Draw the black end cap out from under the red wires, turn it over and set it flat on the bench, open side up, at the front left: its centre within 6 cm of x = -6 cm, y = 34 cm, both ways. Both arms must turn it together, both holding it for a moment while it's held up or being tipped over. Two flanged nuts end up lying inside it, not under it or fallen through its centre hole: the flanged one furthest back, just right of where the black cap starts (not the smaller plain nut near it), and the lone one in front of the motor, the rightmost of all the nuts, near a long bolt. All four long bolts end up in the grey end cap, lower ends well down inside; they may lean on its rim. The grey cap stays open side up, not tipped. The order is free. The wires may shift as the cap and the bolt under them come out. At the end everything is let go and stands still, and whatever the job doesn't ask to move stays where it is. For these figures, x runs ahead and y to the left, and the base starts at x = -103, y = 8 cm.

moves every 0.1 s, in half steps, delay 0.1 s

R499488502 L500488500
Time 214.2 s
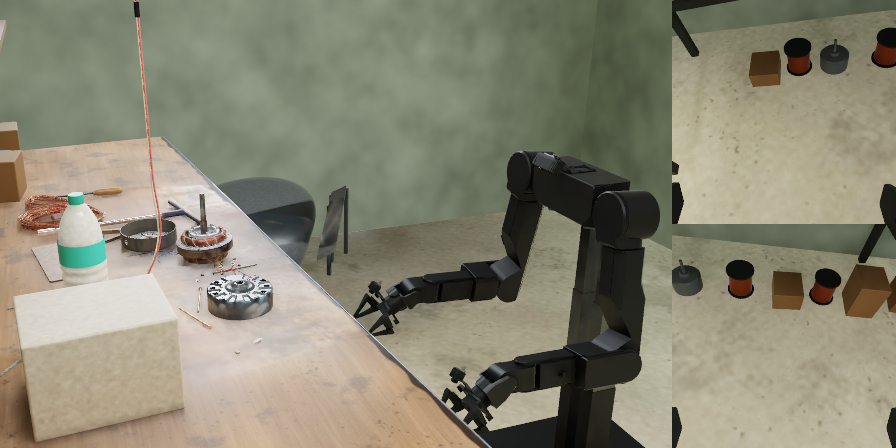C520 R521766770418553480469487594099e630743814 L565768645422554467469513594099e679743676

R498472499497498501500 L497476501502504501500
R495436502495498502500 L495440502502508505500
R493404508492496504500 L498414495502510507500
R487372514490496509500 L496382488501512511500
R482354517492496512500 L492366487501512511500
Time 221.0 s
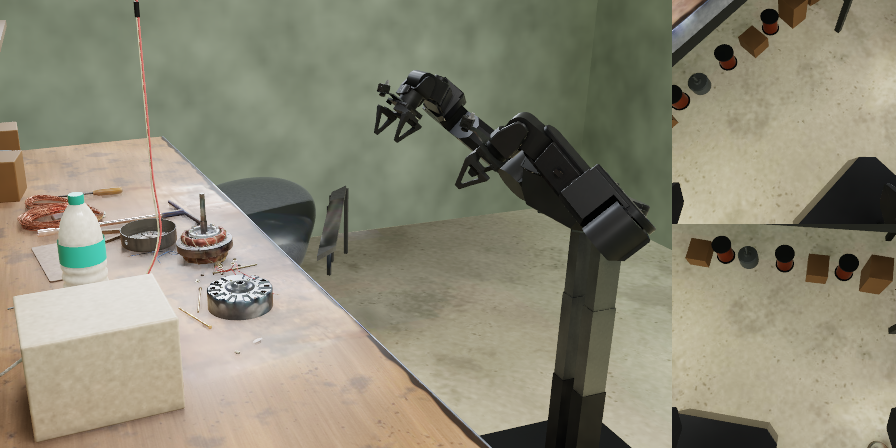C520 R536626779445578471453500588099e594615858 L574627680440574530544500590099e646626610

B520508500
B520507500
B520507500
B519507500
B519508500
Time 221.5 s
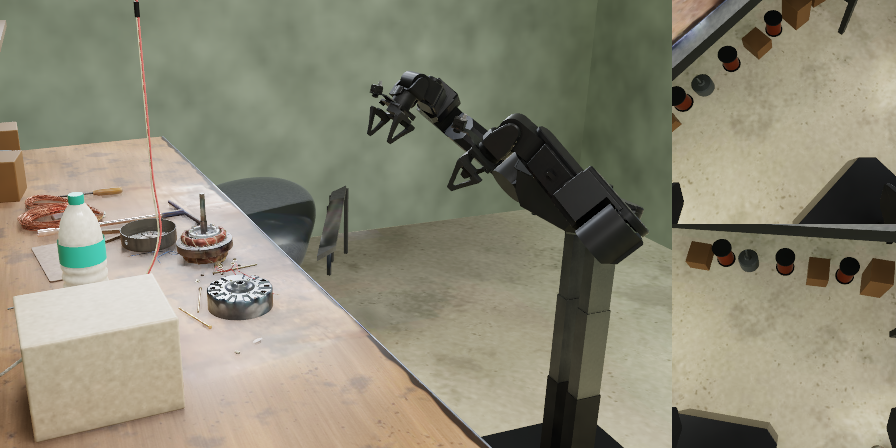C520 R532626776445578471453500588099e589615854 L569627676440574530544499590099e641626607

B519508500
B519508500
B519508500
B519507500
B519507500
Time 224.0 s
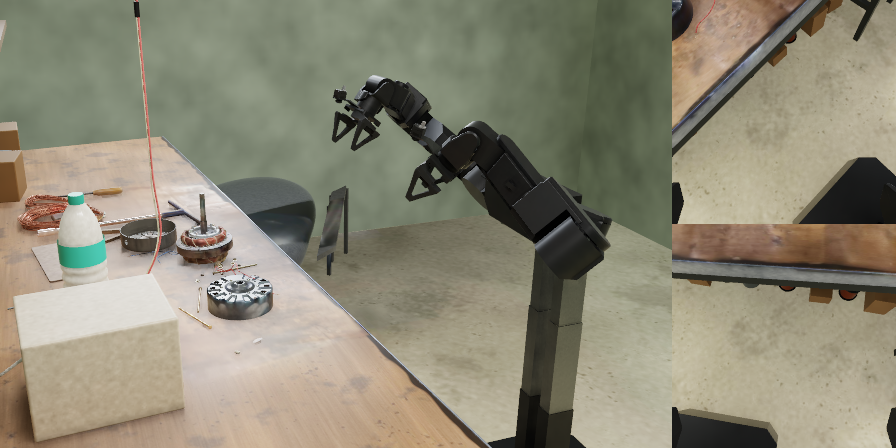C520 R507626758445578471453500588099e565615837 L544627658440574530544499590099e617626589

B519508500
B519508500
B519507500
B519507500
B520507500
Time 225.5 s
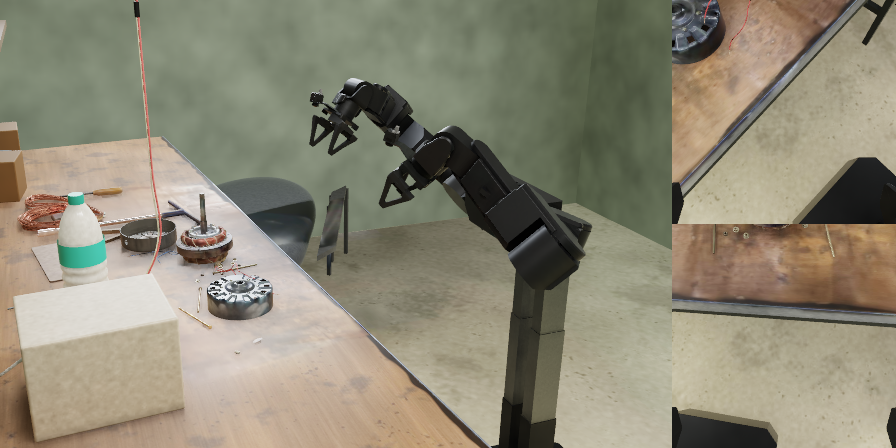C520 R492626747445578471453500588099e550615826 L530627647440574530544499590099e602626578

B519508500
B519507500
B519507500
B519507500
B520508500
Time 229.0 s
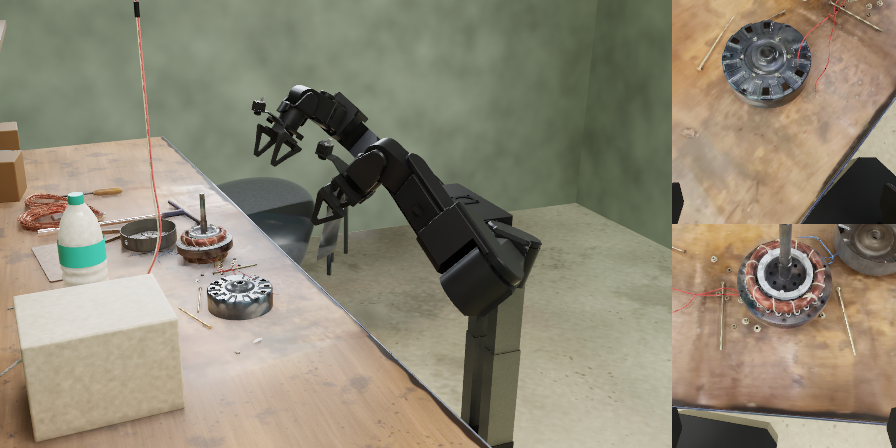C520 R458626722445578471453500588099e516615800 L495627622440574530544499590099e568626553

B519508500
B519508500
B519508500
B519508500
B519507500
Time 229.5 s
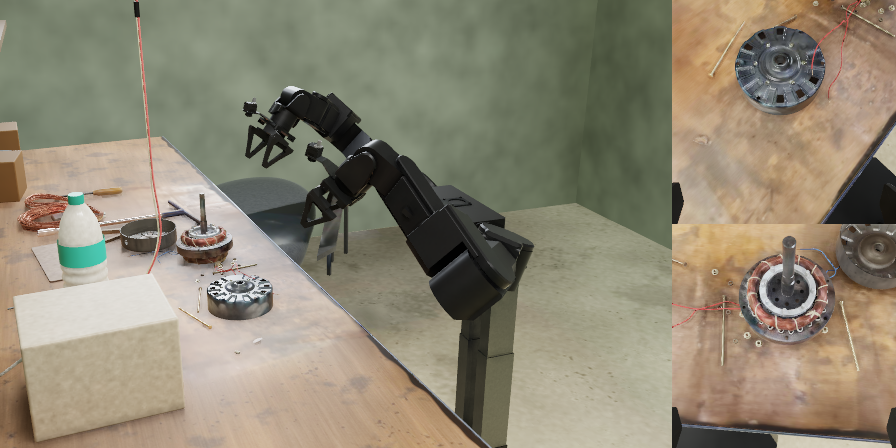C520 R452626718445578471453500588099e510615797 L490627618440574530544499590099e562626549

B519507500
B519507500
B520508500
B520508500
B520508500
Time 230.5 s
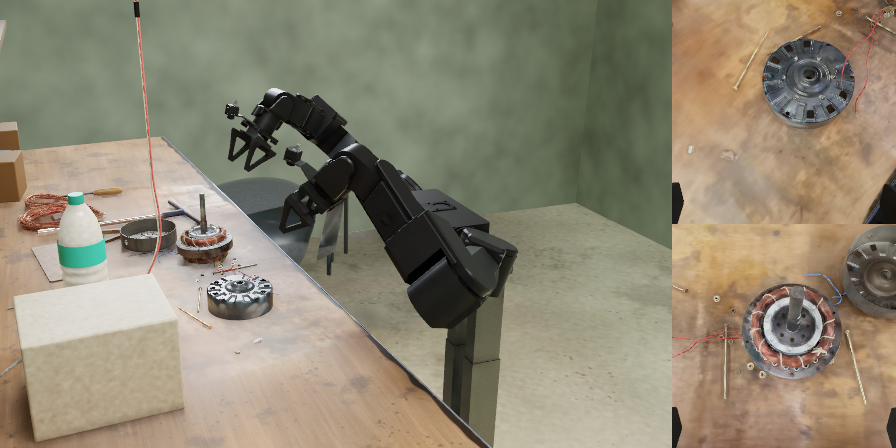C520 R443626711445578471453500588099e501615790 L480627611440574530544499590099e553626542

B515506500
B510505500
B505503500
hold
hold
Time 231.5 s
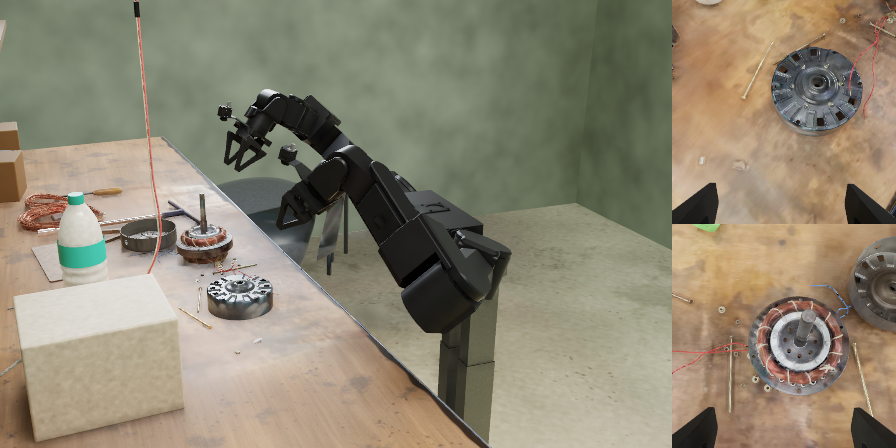C520 R440627706447580470451500587057e496613785 L478625609438571533548501588056e552627539

R509524437511484491491e486452455 L525500483509512511489e563512483
R508520446515484493500 L526500479504510512500
R507516441513482492500 L529494491507516517500
R506522439514482490500 L527496488507514515500
R508530435515482488500 L528498486508514513500
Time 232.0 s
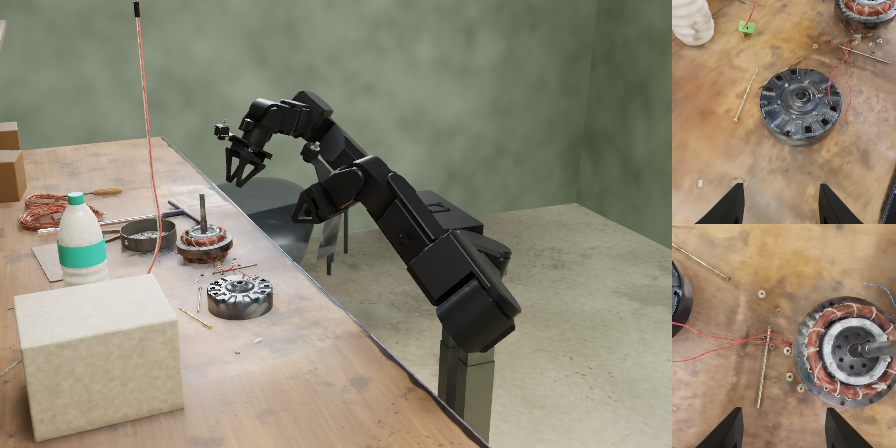C520 R443634688460587473436494577039e490603773 L485622604434557548559502580037e566634535

R508530435513480487500 L529494491509516516500
R508526439512482489500 L526496486510514514500
R506528439512482489500e471478437 L527496484510514514500
R510528434513480487500 L527492484511514517500
R504530440515484488500 L522492480510512514500
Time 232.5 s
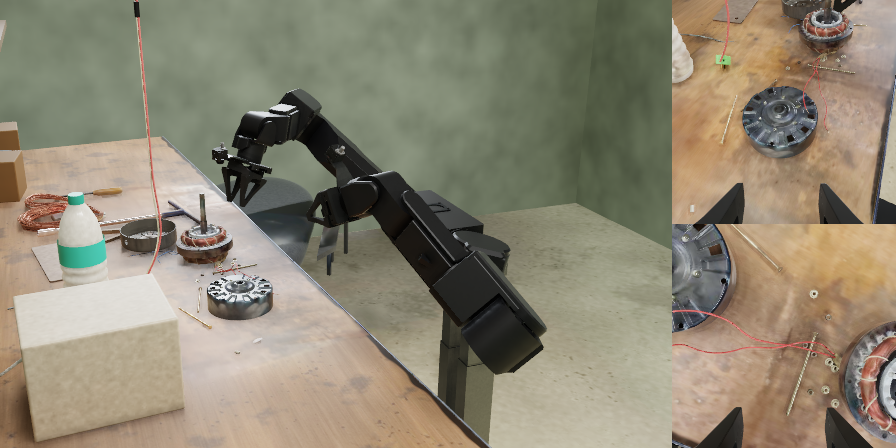C520 R445639674471593476424493565039e483598760 L492620604435545562571506570037e575640533

R506534439515482486500 L520490477511512512500
R505534436515482486500 L522488480512514515500
R506530439512484489500 L519490477512510515500
R507530437512482489500 L521490476512510515500
R509532437513480487500 L524488479511514517500
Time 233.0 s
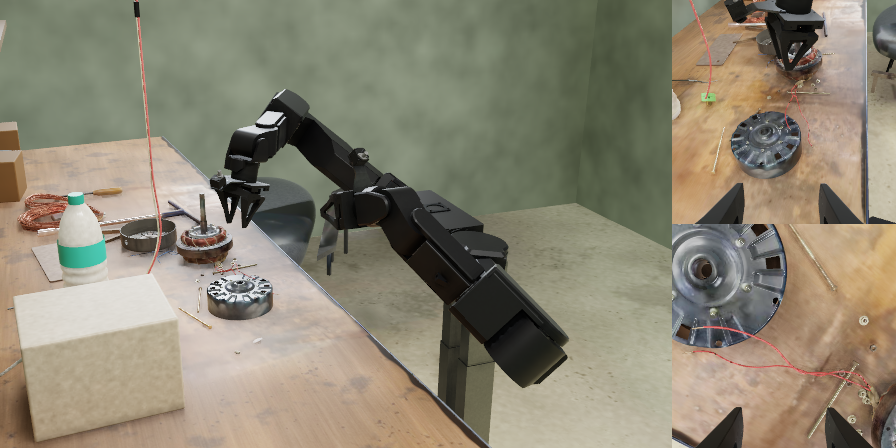C520 R447647659484598485414493550039e475596742 L499617601439530574579512560037e584645533

R506532439513484487500 L520490477511512512500e519520500
R509532437513484487500 L519490477511512512500e515518501
R508532435513482487500 L522488480511514517500
R506532439510484489500 L519490477512510515500
R508538441508488490500 L524488474514514515500
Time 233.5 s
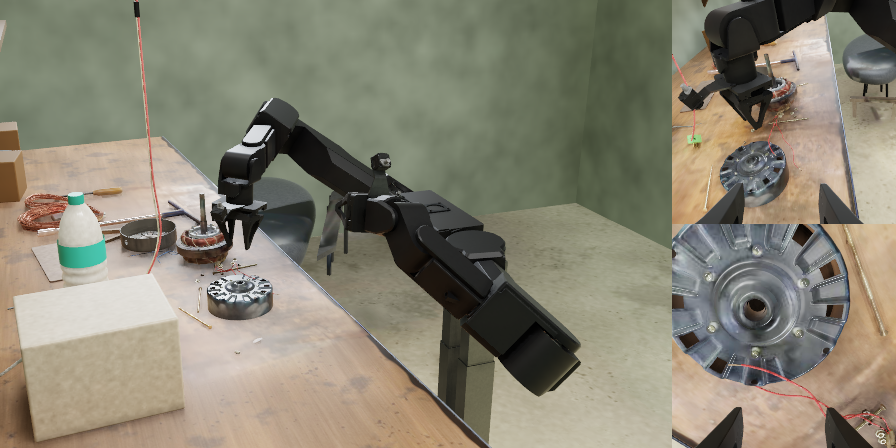C520 R450656644496600497406497533039e469598723 L507614597449513585585521548037e589648534

R506546445507490492500e490514431 L532486475514520520500
R505542461504492495500e494508449 L531482471516518522500
R501534484 L529484470514518522500
R501516498 L529486470512518521500
R499510502 L522488474513514517500
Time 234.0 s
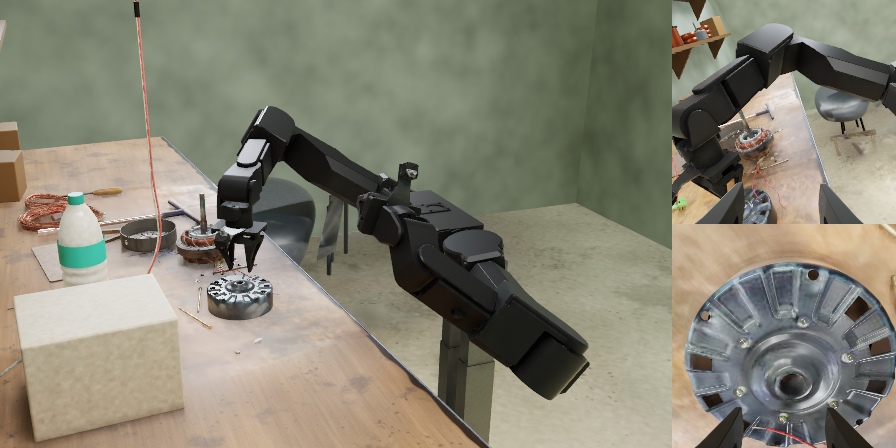C520 R451662635499600499404499527039e468600712 L517610593467495594588533533037e592650534

R499508502 L511492481511508512500
R501508503 L509498486505508510500
R501508503 L511496487505508510500
R501508503 L506494487506506508500
R499508502 L503500491504506508500
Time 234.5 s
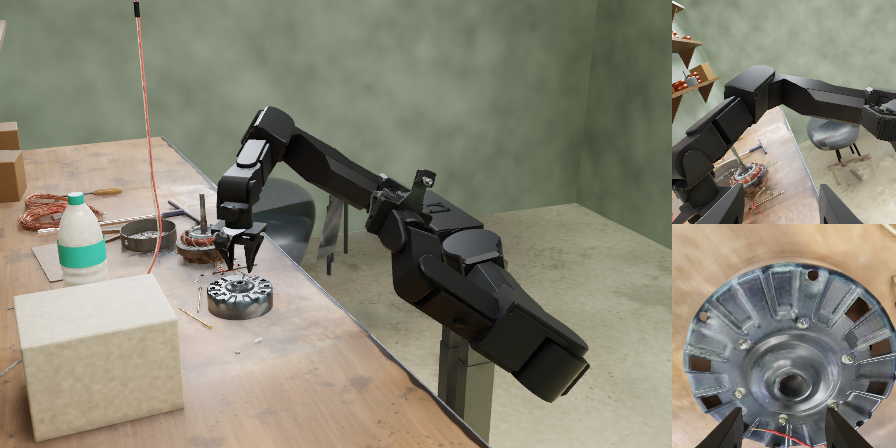C520 R451662635499600499404499527039e467600712 L523607589478484596587542527037e592651534

R499508502e504496495 L502500494504508508500
R499506502e506494496 L502500494504506506500
L505498493504506506500e494496498
R503492499 L502502494e498494499
R503492499 L493502495
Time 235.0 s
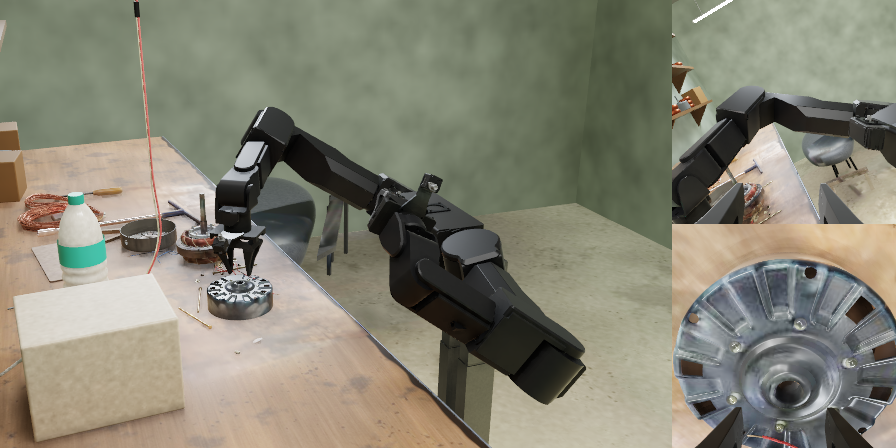C520 R451665636500600500404500528039e467600712 L525606588485480597586546523037e590651534

R502492501 L496502499
R502492501 L496502499
R503492499 L496502499
R503492499 L496502499
R503492499 L496502499
R502492501 L496502499
R503492499 L496502499
R503494499 L496502499
R502496501 L496502499
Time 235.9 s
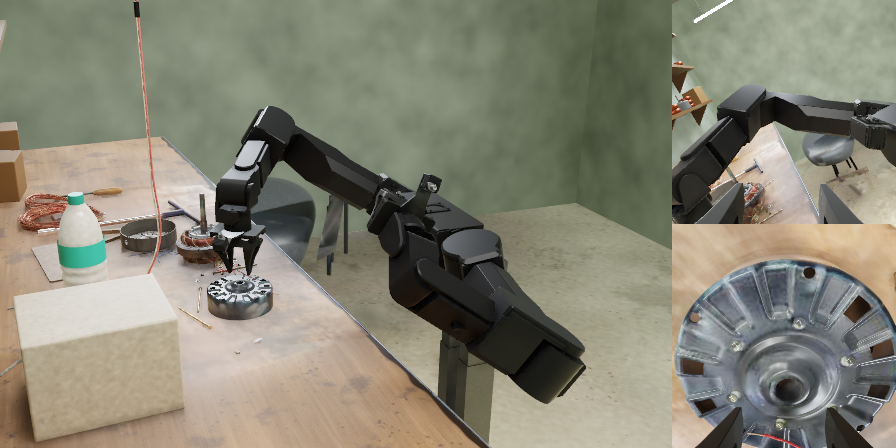C520 R451664636500600500404500528039e468600712 L525606588485480597586546523037e590651534

R502496501 L496502499
R503496499 L496502499
R503496499 L496502499
R502496501
R502496501
R502496501
R503496499
R503496499
R502496501
R502504501
R502512501
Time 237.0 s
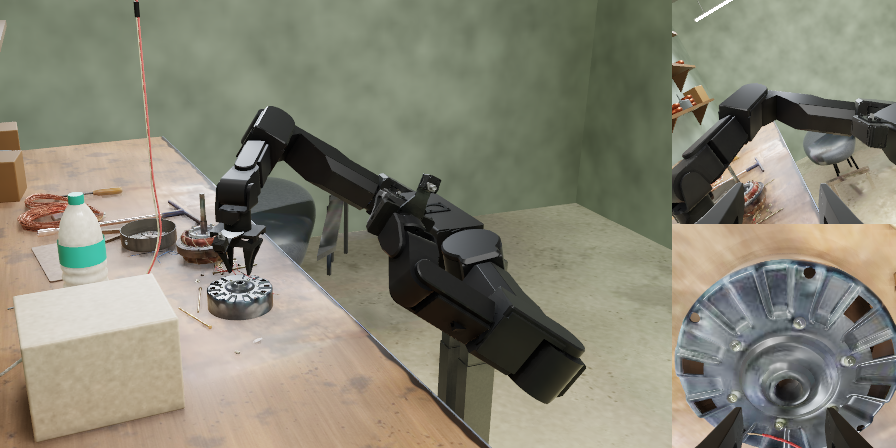C520 R451664636500600499404500528039e467600712 L524606588485480597586545523037e590651534

R499524504
R501536504
R506538506
R506536508
R504526506
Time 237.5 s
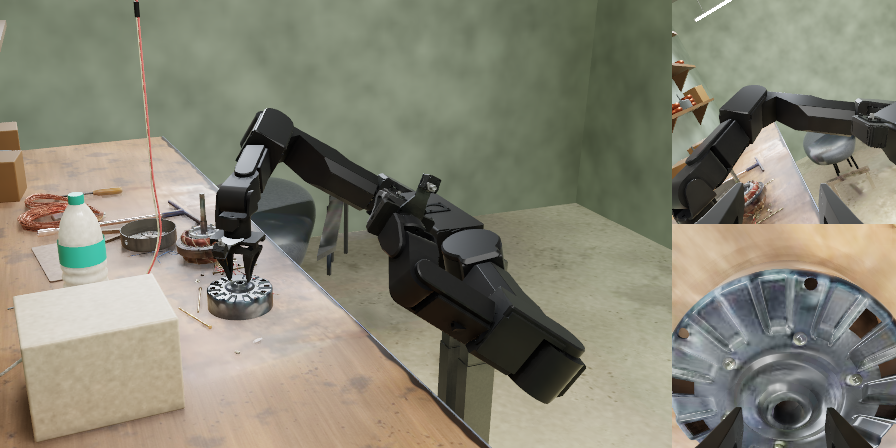C520 R451668636499600499404500528039e467601711 L524606588485480597586545523037e590651534

R504524506
R504526506
R504526506
R504522506
R504520508
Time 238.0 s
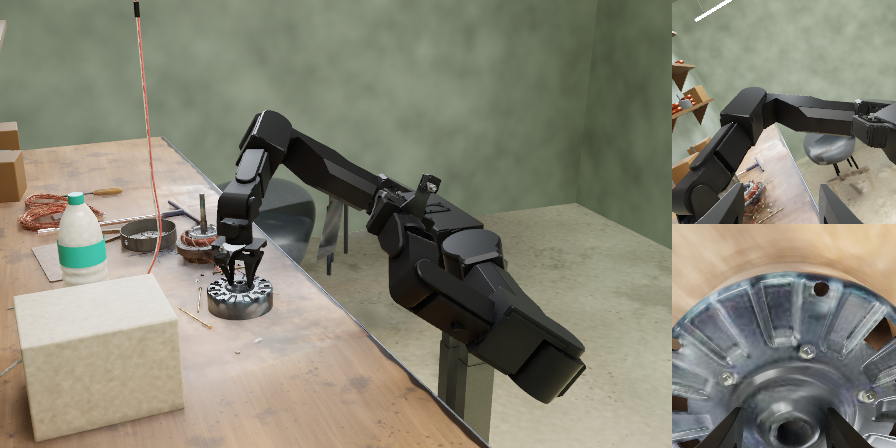C520 R451671636499600499404500528039e466602711 L524606588485480597586545523037e590651534

R504520508
R504520508
R504520508503500497460
R504520508503500497460
R506520506503498497472e490514499
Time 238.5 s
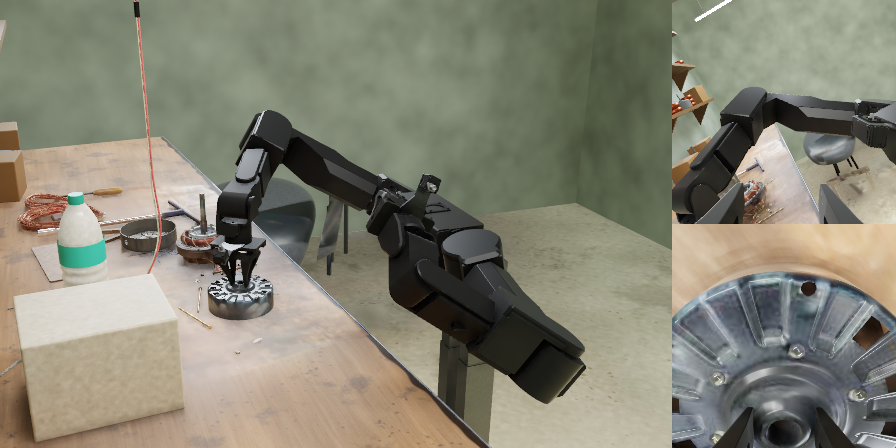C520 R450671636499600498404499529029e466602711 L524606588485480597586545523037e590651534

R506520506505498498472
R507520505503496497472
R507520505
R507520505
R506512502
R506504500
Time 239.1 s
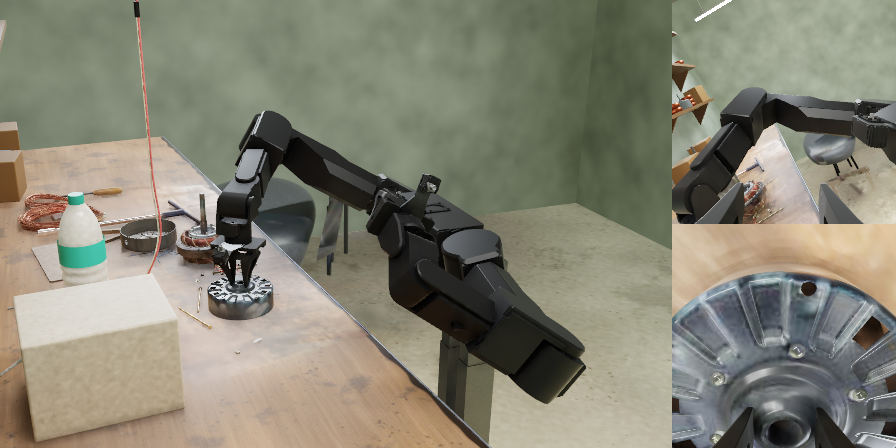C520 R450671636499600498404499529029e466602711 L524606588485480597586545523037e590651534

R510488489499496497490
R510470476496496501490
R519462452483492505490
R529458428474488508490
R523466451483490507490
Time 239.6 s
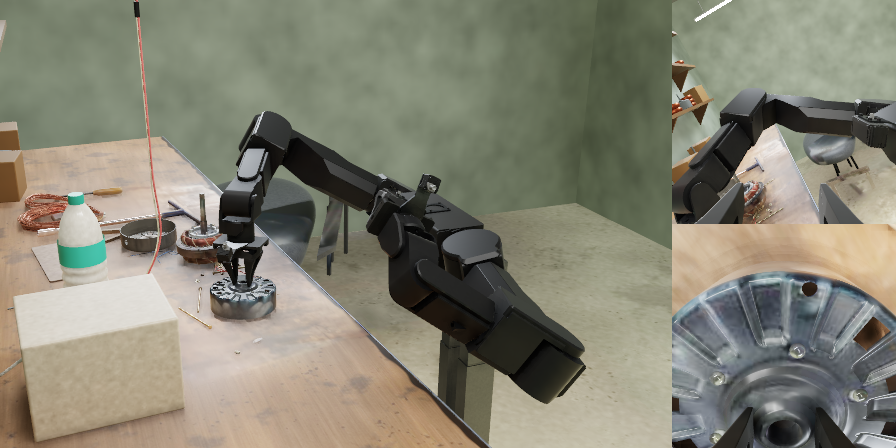C520 R453669631498600493403500525029e466603711 L524606588485480597586545523037e590651534

R527464459480488508490e497504501
R532454450471486509490e495506509
R535464461477488505490
R533458480481488506490
R539440480471484509490
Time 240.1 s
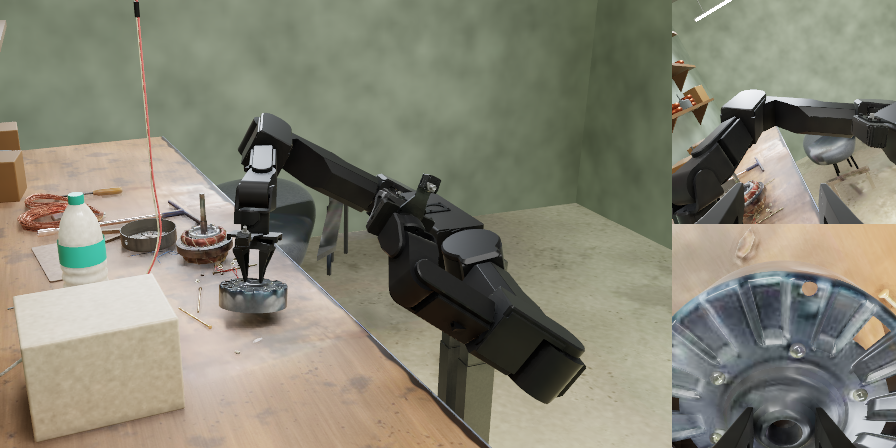C520 R460662620495597476401499515029e465603710 L524606588485480597586545523037e590651534

R549416481464480513490
R550404490463480515490e497500550
R553402489463480515490e495506545
R558408486463480510490
R551422488466480512490
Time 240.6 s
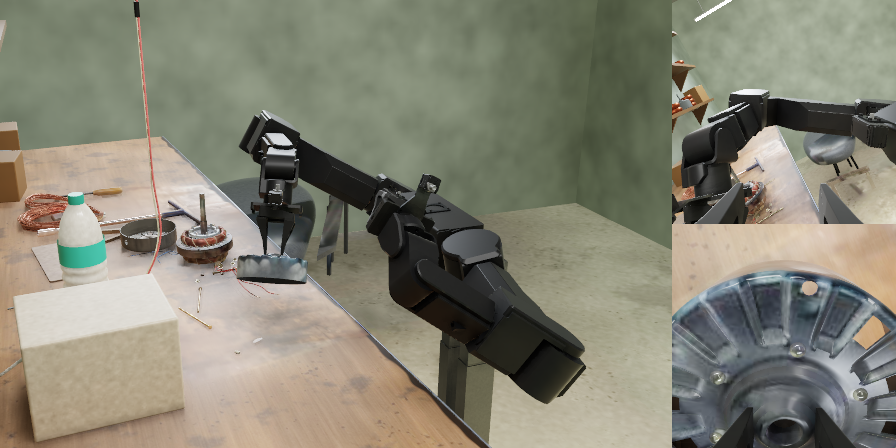C520 R473643615493584446400491499029e465603718 L524606588485480597586545523037e590651534

R550416490464480511490
R549408492462482512490e500504525
R549404492463482515490e499504521
R556408490462480512490
R552414491464482511490
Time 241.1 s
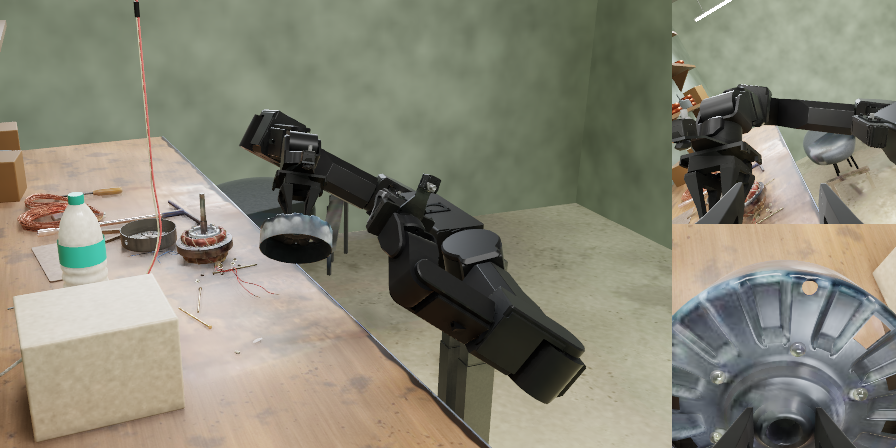C520 R485625611498563422403480487029e465604723 L524606588485480597586545523037e590651534

R551414492466482512490
R550410490464482513490
R554408491462480512490e498504495
R560408491464480513490e496506488
R561414489464480511490
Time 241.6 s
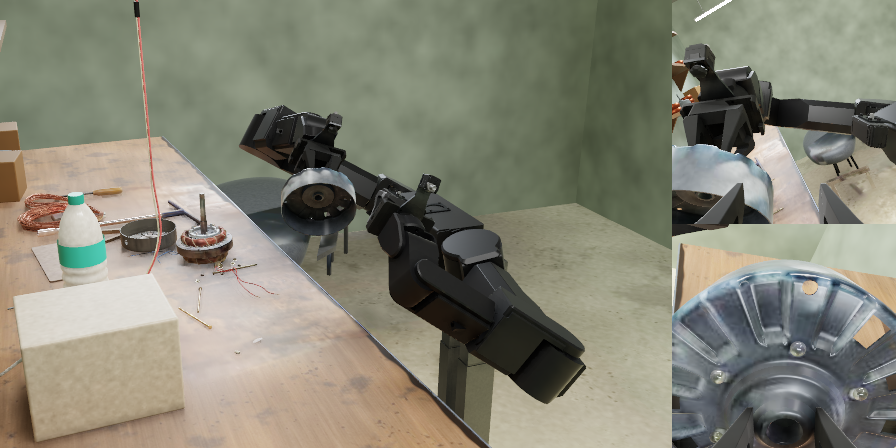C520 R496605609506537407408465480029e465604723 L524606588485480597586545523037e590651534

R558426486467480510490
R539444492477486507490
R525454496484492503490
R508468496489498501490
R503474497491500501490
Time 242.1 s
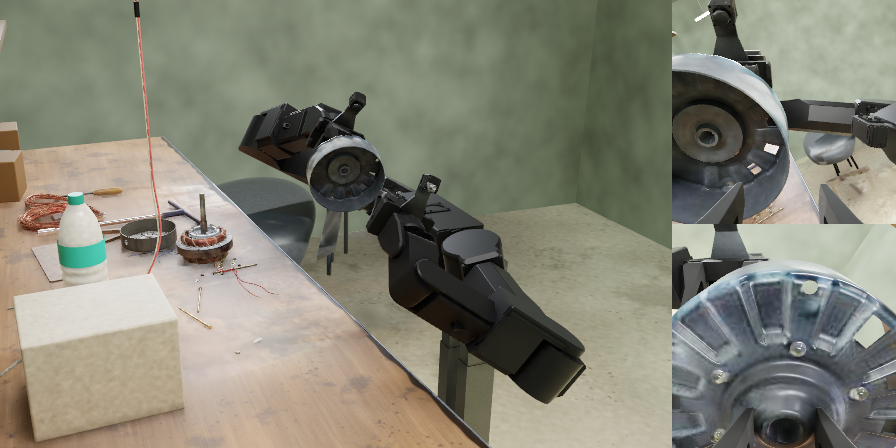C520 R505596607515524404413457476029e464604720 L524606588485480597586545523037e590651534

R499478497
R499480497
R499480497
R499480497
R499482497
R500484500
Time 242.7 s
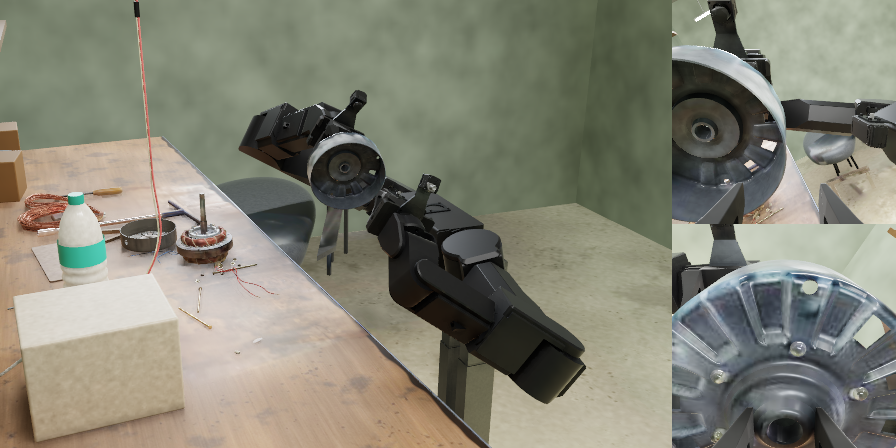C520 R505595606515522404413456476029e464604720 L524606588485480597586545523037e590651534

R500490500
R500492500
R500492500
R500492500
R500492500
R500492500
R500492500
R500492500
R500494500
R500496500
hold
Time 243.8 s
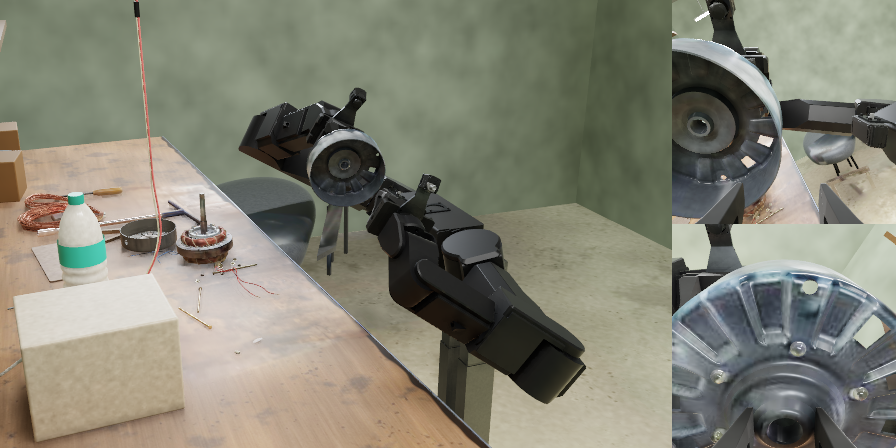C520 R505594606515521403413456477029e464604720 L524606588485480597586545523037e590651534

hold
L496500511
L495500521
L492498546
L491498569499506502500
L502502556499510504500
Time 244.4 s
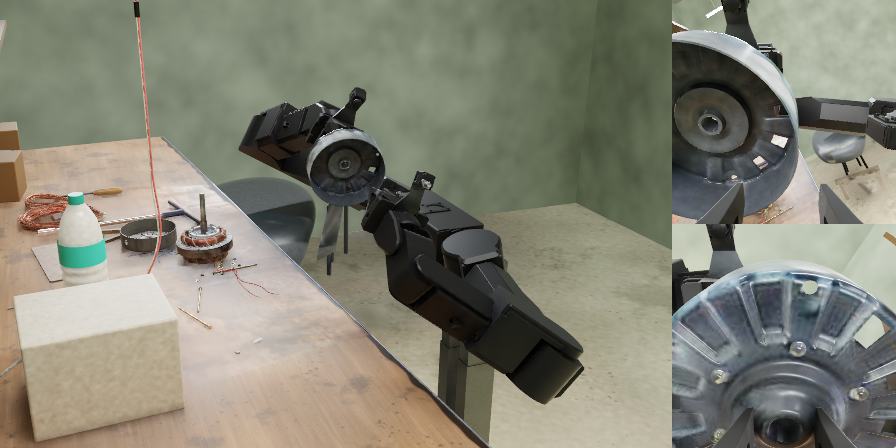C520 R505594606515521403413456477029e464604720 L521605591480479596585544527037e589651533

L504504548497508503500
L498498544
L503500546497508501500
L509498541497508503500
L507496534
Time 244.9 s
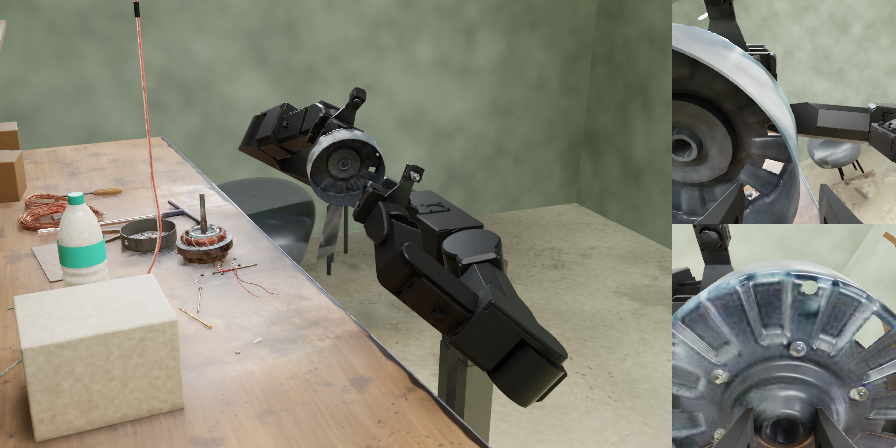C520 R505594606515521403413456477029e464604720 L518605601483479596586545525037e583653533

L506498532
L507500528
L509500524
L509500518499504502462
L510500514499504502462
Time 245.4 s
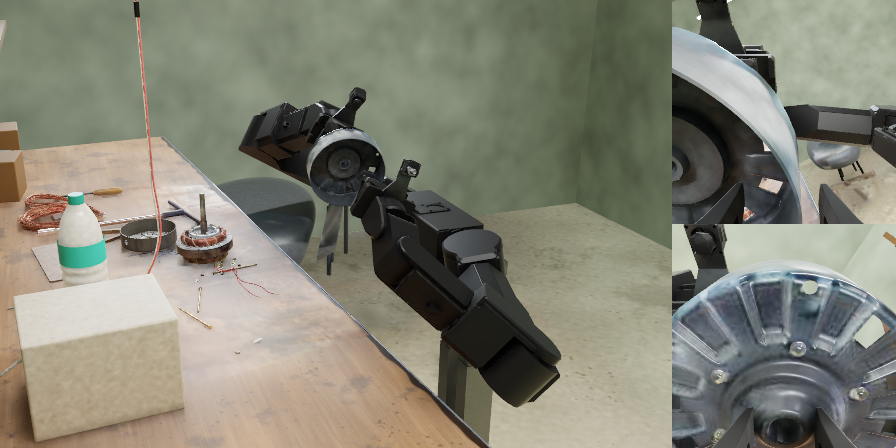C520 R505594606515521403413456477029e464604720 L518604605483479596586545525029e581653532

L509500511497502501479
R506502502 L506500508
R506502502 L504500508
R506502502 L502502505
R506502502 L502502505
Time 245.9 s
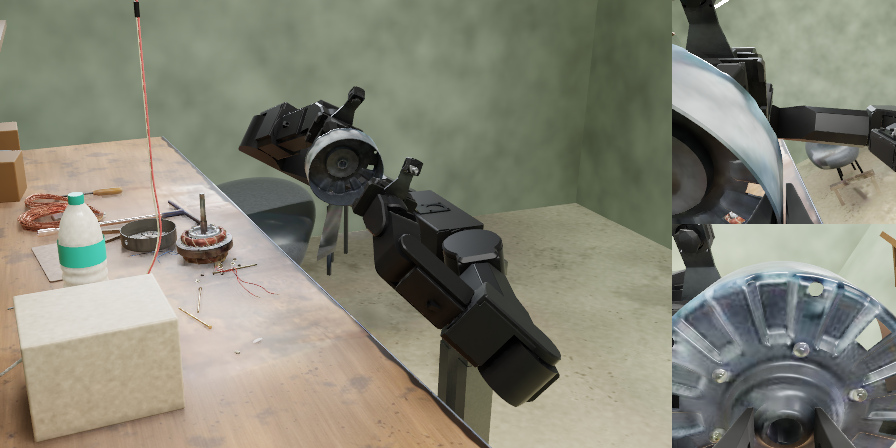C520 R504593606514520403413456478028e464604720 L519604606484480597586546524004e581652532

R506502502 L502502505
R506504502498498499490 L503502503496502499496
R506504502494498498490 L503502503492502499496
R503504503484498497490 L501502498484502499496
R497510501478500497490 L495506496481502493496
R497516501479500495490 L491508495479502493496
R501518503480498495490 L493508495477502492497
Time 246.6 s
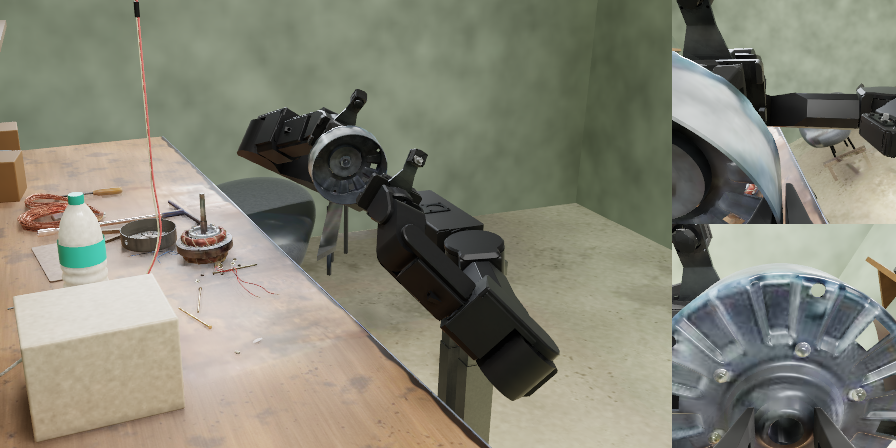C520 R505593606515508401412455483028e463607719 L520603605484492598586548518004e580650532

R501514504484498497490 L490506499483502494497
R501514504491498497490 L491508501489502496497
R499514502 L493508502495502496497e497484501
R499512502 L494508504e499488502
R501508503 L495508502
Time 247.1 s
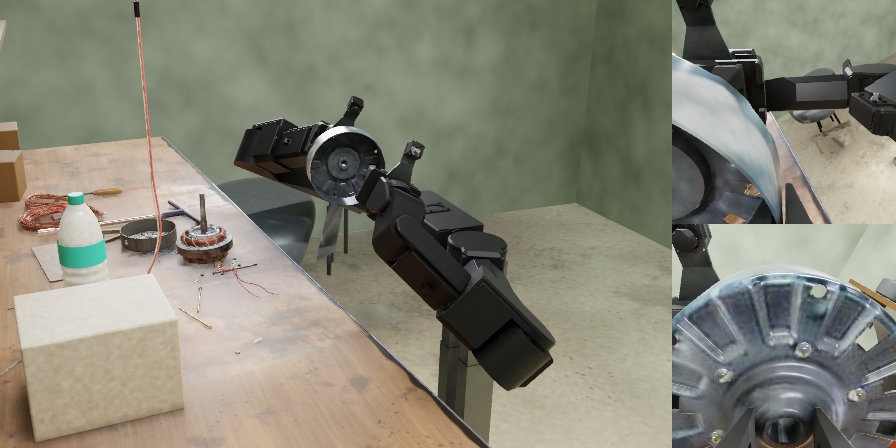C520 R505593606514497401411456489027e460611719 L520603604484503599587548513004e578646533

R499510502 L499506502
R502510501 L497508501
R502510501 L497508501
R499510502 L497508501
R499510502 L497508501
R499510502 L497508501
R502510501 L497508501
R502510501 L497508501
R499510502 L497508501
R499510502 L497506501
R499510502500500500521 L497506501
R500510500500500500521 L497506501
R502510501500498500519 L497504501
R500516500 L506494502
